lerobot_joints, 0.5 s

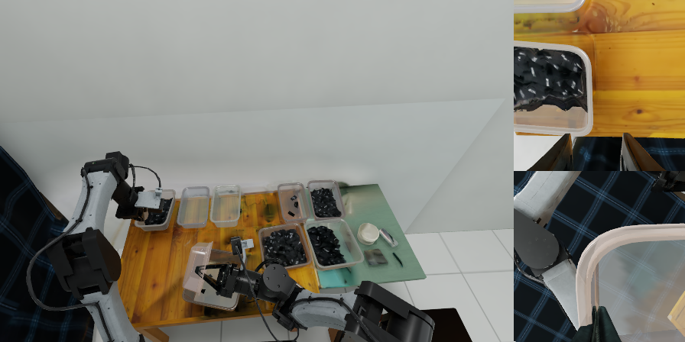R joints 55 81 24 68 -20 64, 174 86 256, 24 95 18, 52 3 -86, 2. L joints 10 119 115 -81 5 100, 413 326 160, 10 -6 -99, -99 -1 -10, 32. Camera -88 -58 887, 68 0 -74, -4 -100 -3
{"right_j1.pos": 54.9, "right_j2.pos": 80.6, "right_j3.pos": 23.6, "right_j4.pos": 67.9, "right_j5.pos": -20.4, "right_j6.pos": 64.2, "right_grip.pos": 2, "left_j1.pos": 10.3, "left_j2.pos": 118.6, "left_j3.pos": 115.1, "left_j4.pos": -81.2, "left_j5.pos": 4.6, "left_j6.pos": 99.8, "left_grip.pos": 32}

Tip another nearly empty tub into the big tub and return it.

{"right_j1.pos": 52.6, "right_j2.pos": 76.4, "right_j3.pos": 39.3, "right_j4.pos": 23.0, "right_j5.pos": -34.6, "right_j6.pos": 42.3, "right_grip.pos": 0, "left_j1.pos": 10.3, "left_j2.pos": 118.6, "left_j3.pos": 115.1, "left_j4.pos": -81.2, "left_j5.pos": 4.6, "left_j6.pos": 99.8, "left_grip.pos": 33}
